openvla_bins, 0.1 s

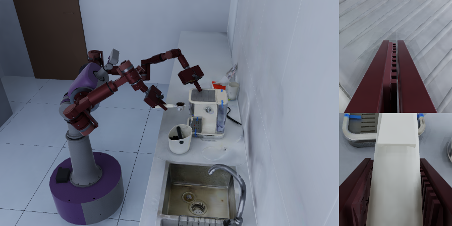R -25 -39 2016, 73 63 28, -17 56 -81, 25. L 201 -156 1984, 49 86 -14, -78 36 -51, 0. Base. Camera 1286, 0 -83 -56

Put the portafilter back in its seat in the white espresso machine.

129 135 144 128 128 134 0 128 128 128 128 128 128 0 128 128 128
